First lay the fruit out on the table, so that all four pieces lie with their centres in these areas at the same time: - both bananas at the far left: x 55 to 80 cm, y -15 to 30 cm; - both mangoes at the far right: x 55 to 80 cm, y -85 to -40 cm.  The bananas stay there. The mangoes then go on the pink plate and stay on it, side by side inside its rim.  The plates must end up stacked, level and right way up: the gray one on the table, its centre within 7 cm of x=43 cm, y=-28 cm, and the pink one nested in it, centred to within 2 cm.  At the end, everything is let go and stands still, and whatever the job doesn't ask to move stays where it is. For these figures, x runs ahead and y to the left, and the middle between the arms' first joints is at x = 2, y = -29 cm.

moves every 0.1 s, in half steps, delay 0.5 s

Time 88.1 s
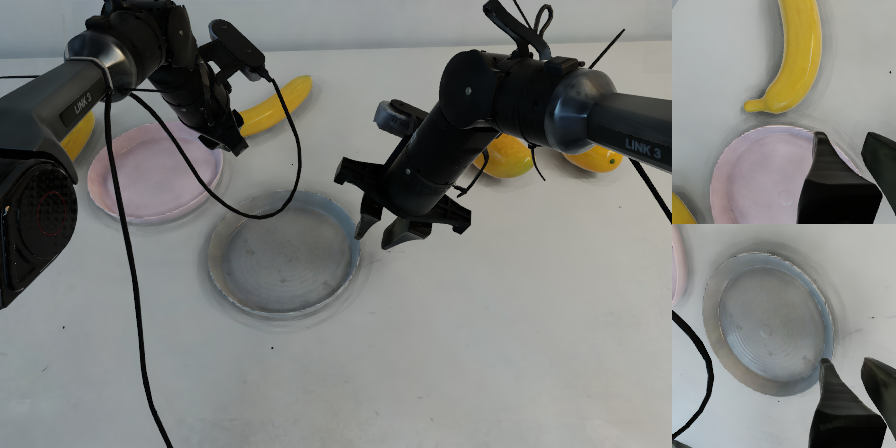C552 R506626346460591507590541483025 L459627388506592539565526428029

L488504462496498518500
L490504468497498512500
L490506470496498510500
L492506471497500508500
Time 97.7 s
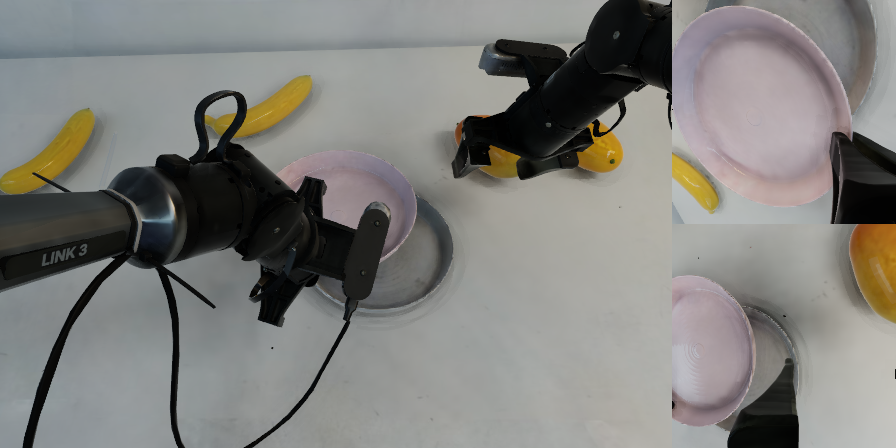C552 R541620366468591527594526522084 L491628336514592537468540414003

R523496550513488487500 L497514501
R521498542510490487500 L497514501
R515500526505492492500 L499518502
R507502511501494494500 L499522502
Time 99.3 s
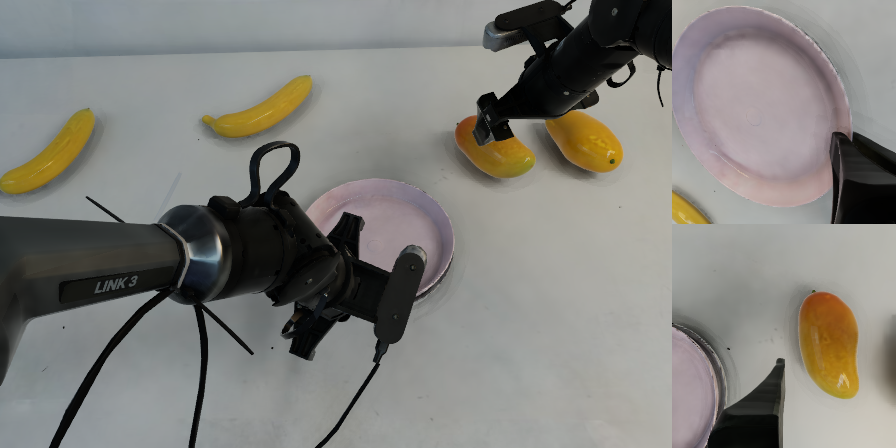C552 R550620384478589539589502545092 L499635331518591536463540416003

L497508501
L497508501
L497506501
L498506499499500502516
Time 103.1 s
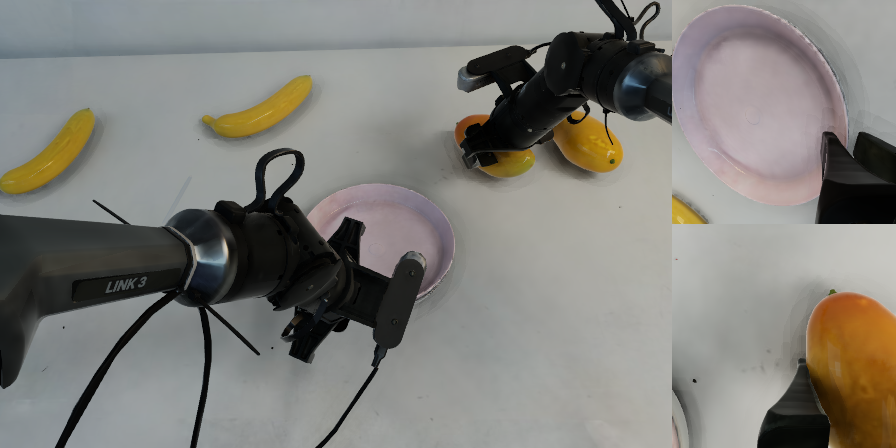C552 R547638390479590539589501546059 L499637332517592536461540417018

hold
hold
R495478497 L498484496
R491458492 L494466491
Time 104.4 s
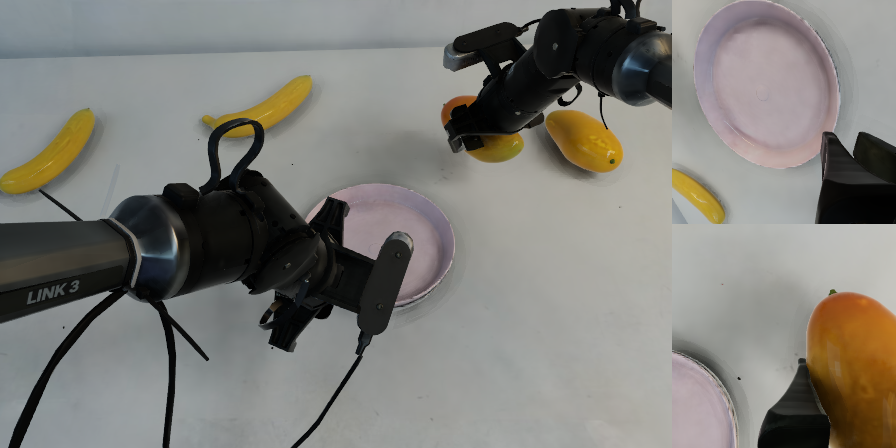C552 R539627386478588541590502544059 L494627330516591538463541417018

R447490438497506498490 L430486506500476500532
R443496436497506498490 L427486507500476500519
R445500437497506498490 L430488506500476500510
R447506438 L432488507500476500500
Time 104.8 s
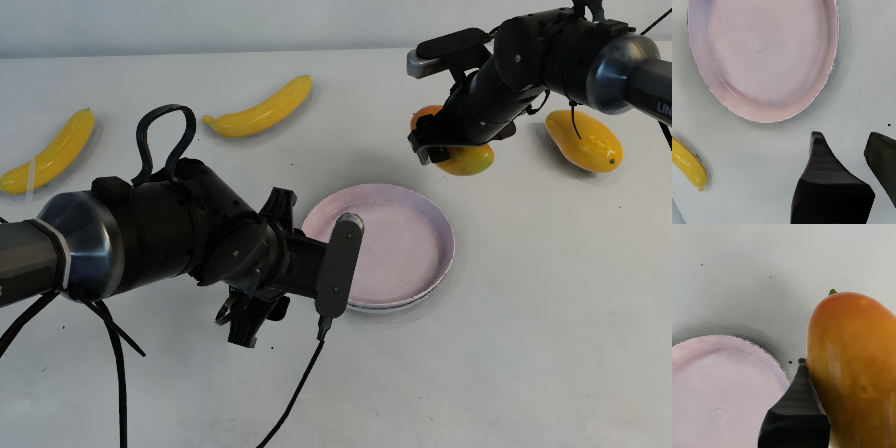C552 R528623377479589541591502542059 L482624331511591539475540412041

R448510439499504497490 L433488505500476500500
R447518441499506497490 L430486506500476500500
R446522443499506497490 L429486508498476499500
R448524447 L432488507498476499500
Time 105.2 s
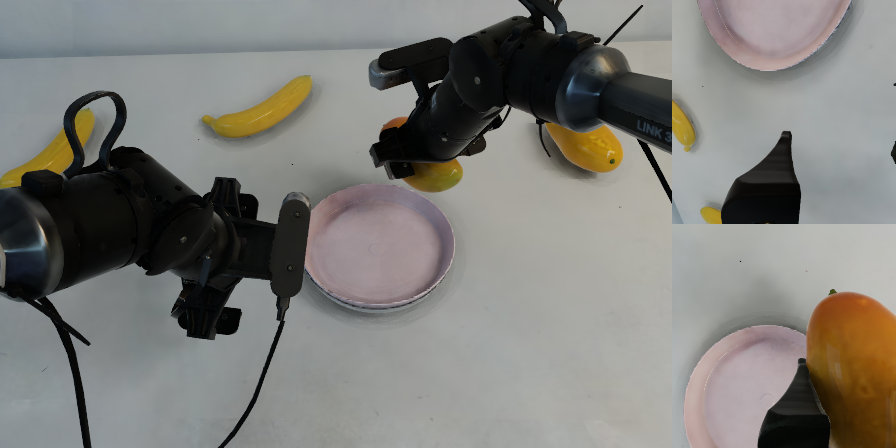C552 R518620368480589541592503540059 L470621332505591540488541409079

R467520465 L457492504498486499500
R478530472499502497490 L466490505500488500500
R483538478 L470488507501490498500
R485540479 L471488508501490498500
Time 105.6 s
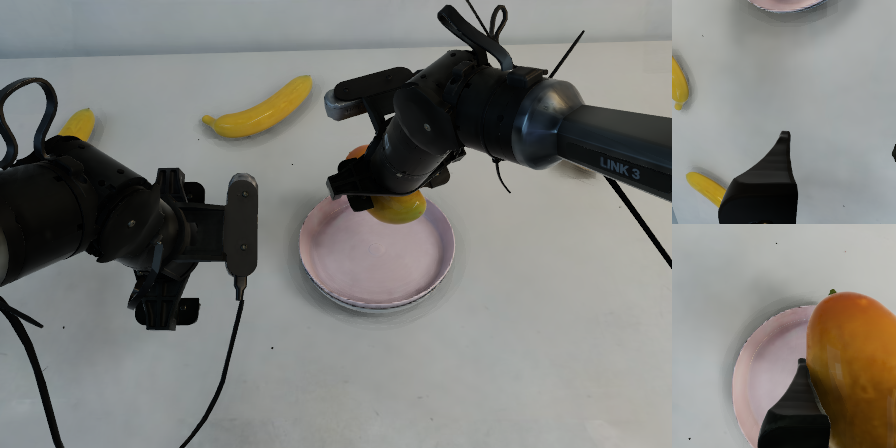C552 R508621357481589541593503537059 L458619333499591541502541409080

R492542483 L476488508501492498500
R497540489 L480488509
R501538494 L485488509
R505534496 L487488509
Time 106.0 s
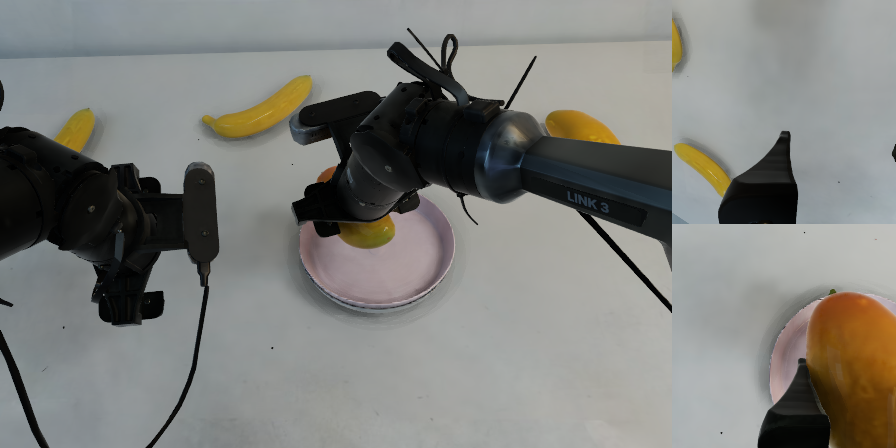C552 R500623351481589541593503536059 L449618333494592539510540409080

R506532494 L492488509504498498500
R506528494 L495490508
R505528496 L494490510
R505528496 L492490509
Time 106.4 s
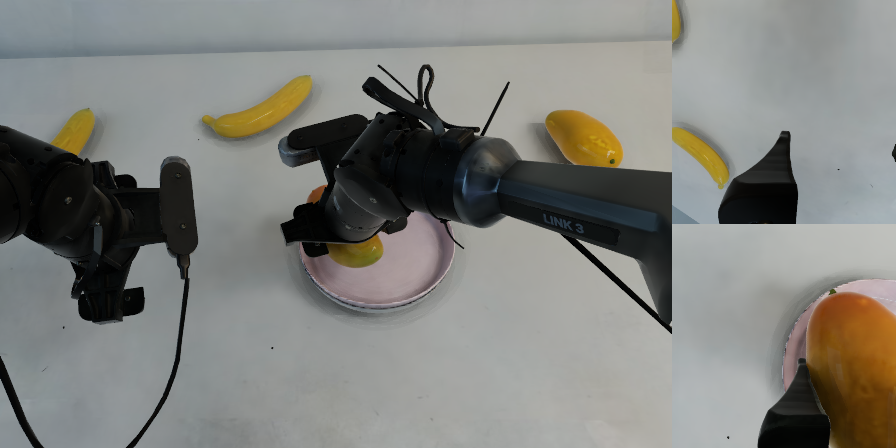C552 R498627349481589541593503536059 L445617333492592539514539409080

R506524494 L495490508
R506522494 L498490511
R508518495499500497515 L501492510
R508516495499500497515 L504492509
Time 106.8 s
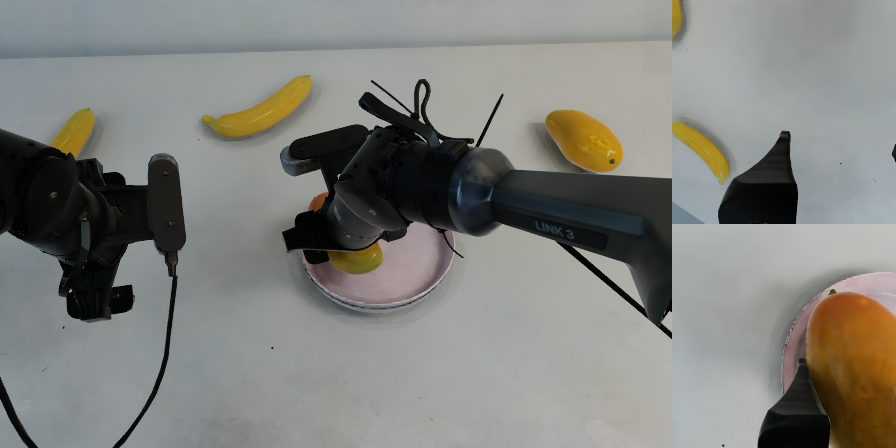C552 R498631349482589542594503535059 L442617333492592539515540409080

R508514495499500494512 L504492509
R508514495 L505492510
R508512495 L505492510
R508510495 L505492508
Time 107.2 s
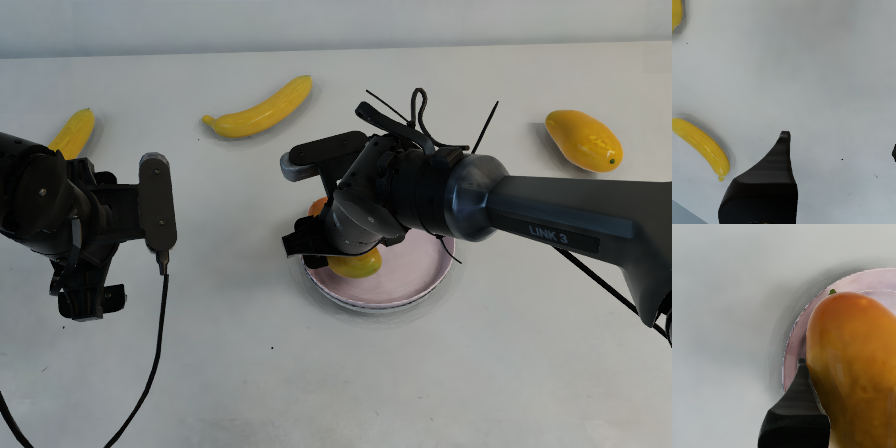C552 R497632349482589542594503535059 L440616333492592539515539409080

R507508497 L504496505
R505506496
R504504498
hold
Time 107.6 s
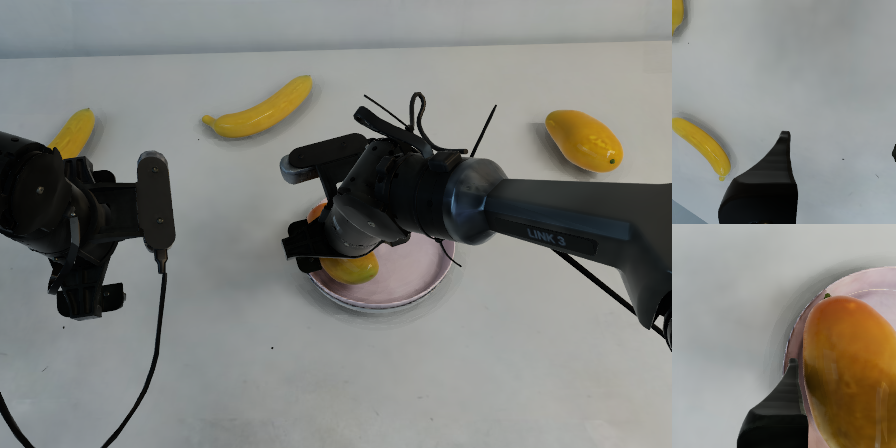C552 R497633349482589542594503535073 L440616333492592539516540410080

hold
hold
hold
R506470494
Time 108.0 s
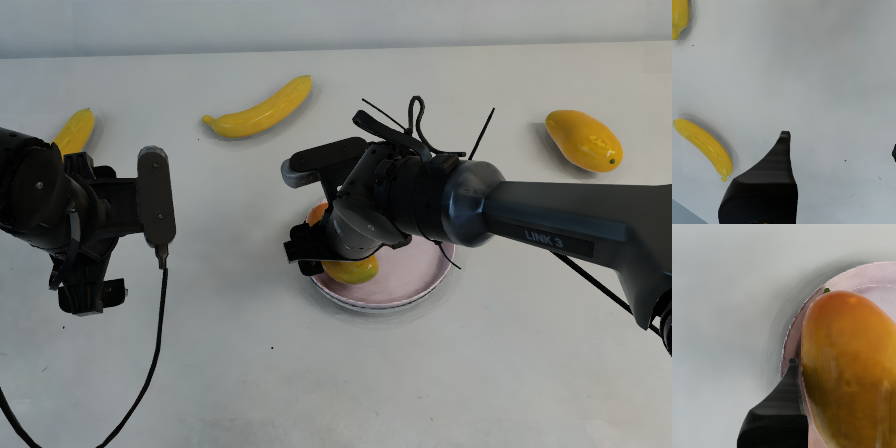C552 R498634348483589542594502535073 L441615334493592540516540410080

R510442487
R521426489
R525422497
R538434507499502502500
R554446519497506501500
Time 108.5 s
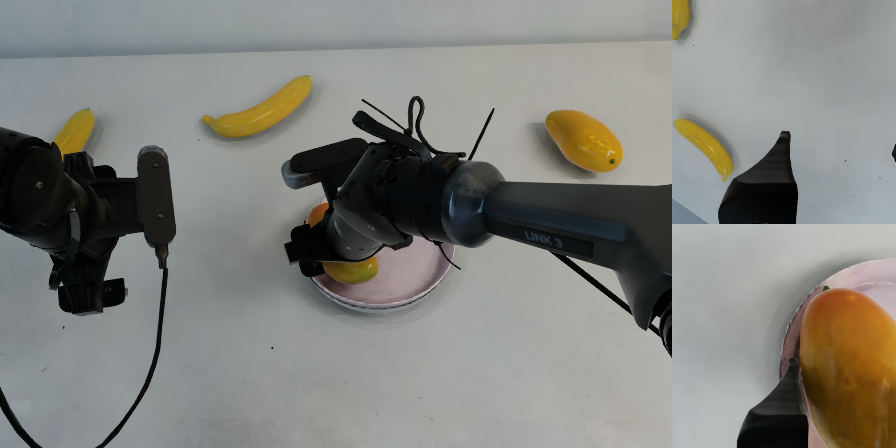C552 R498634348484590541594501535073 L441615334493591540516540410080

R569460529497508498509
R575468535497508498509
R578478537496508500514
R578486537496508500510
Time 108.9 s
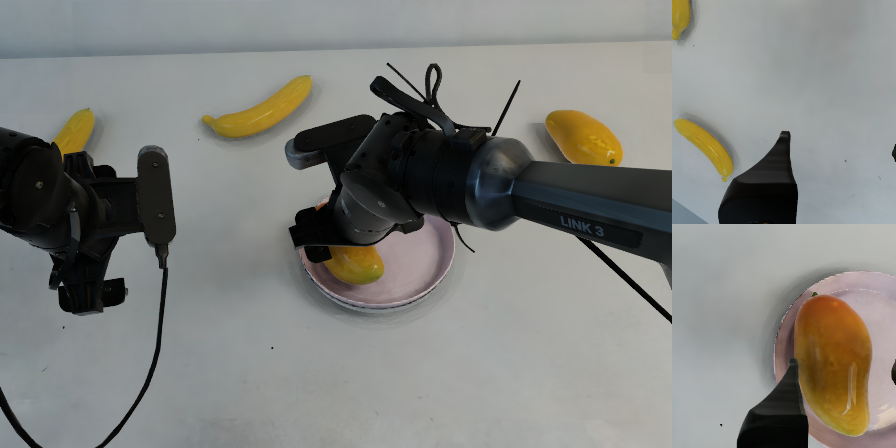C552 R501625347484589542594500535073 L441615334493591540516540410080

R580490538496508500505
R580492538496506500500
R580490538497506501500
R580490538497506501500
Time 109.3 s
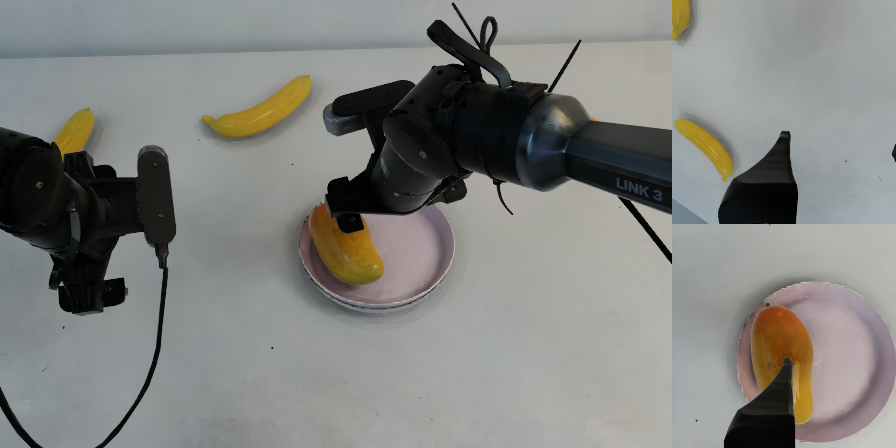C552 R512619352488590541595498531084 L441615334493591540516541410080

R578490537496506502500
R577488539
R576488540498504503500
R574486544
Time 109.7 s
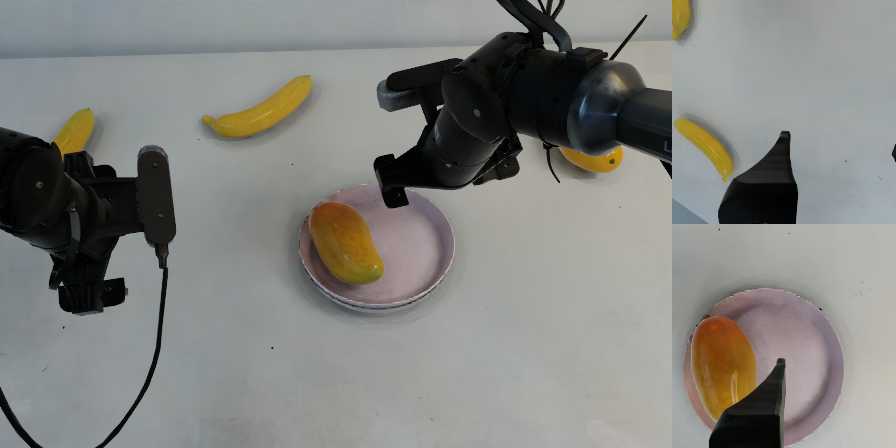C552 R525619358492592539596497527091 L441615334493591540516541410080

R575486547501504506500
R575490547
R576490545
R576490545501502506500
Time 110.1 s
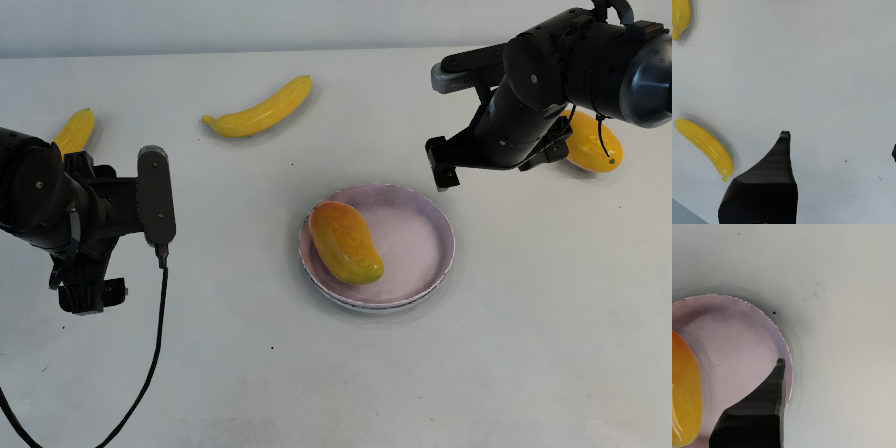C552 R539619364494593536597497524091 L441615334493591540516541410080

R576490545
R575490547
R568490542
R559490537504500505500
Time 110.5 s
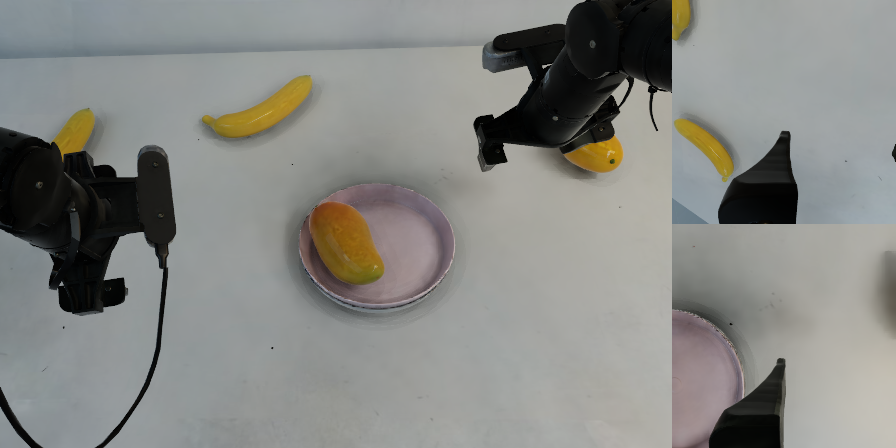C552 R553619371494593536597498522091 L441615334493591540516541410080

R548488532504500505500
R530488524504500505500
R522490521
R521492520
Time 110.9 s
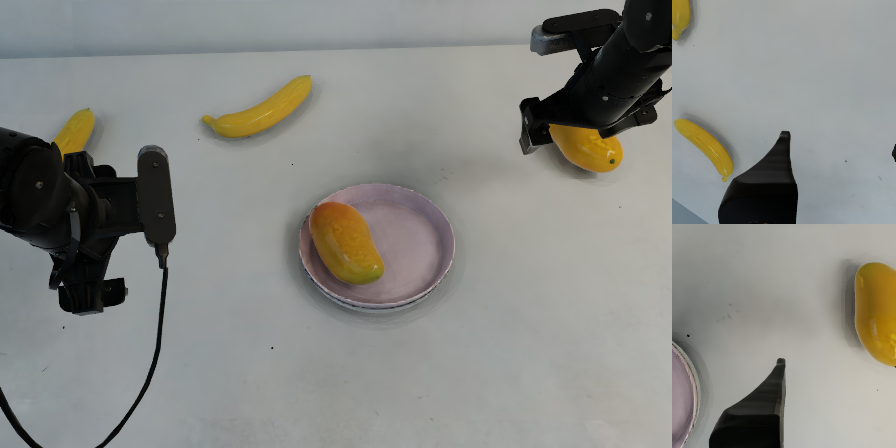C552 R564619376494593535598499521091 L441615334493591540516541410080

R521494520
R520494517
R518492516
R515490517
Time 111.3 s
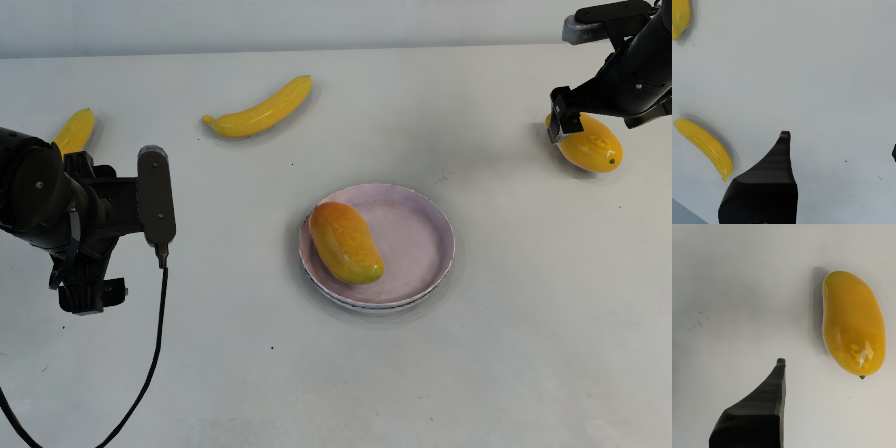C552 R574619381493593535598499521091 L441615334493591540516541410080

R515490517
R514490516
R509490513
R503490511
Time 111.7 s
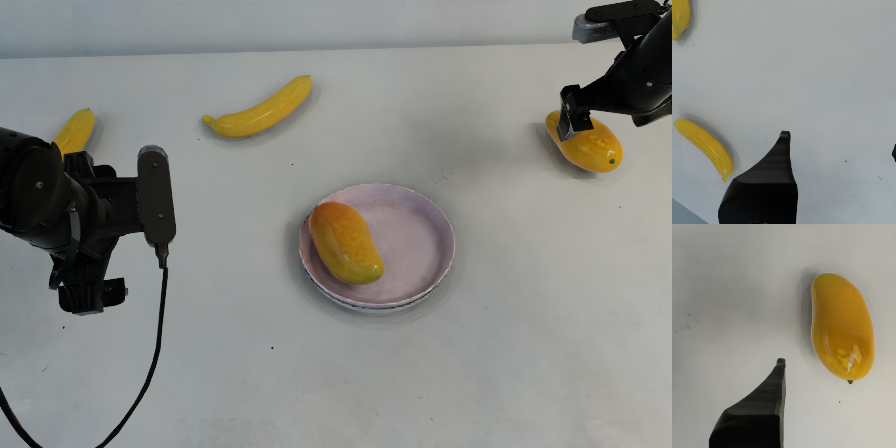C552 R577620383493594535598500521091 L441615334493591540516541410080

R501488510
R501488510
R499488509
R499488509
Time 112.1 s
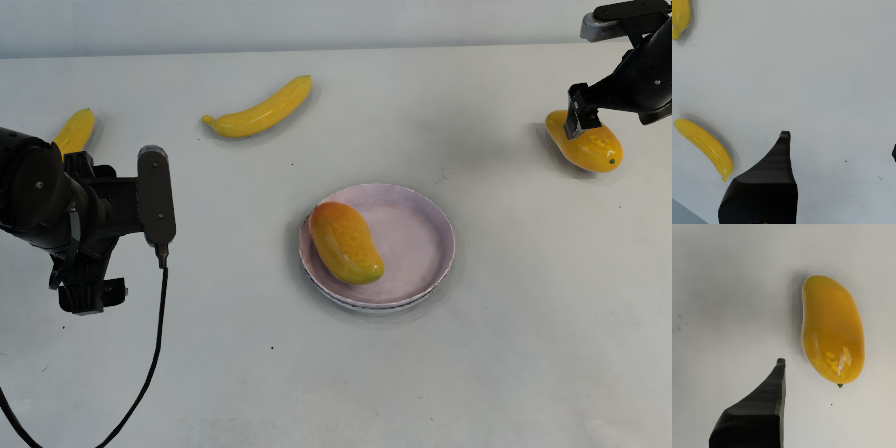C552 R579621384493594535598500521091 L441615334493591540516541410080

R500490507
R501492506
R501496503
hold
hold
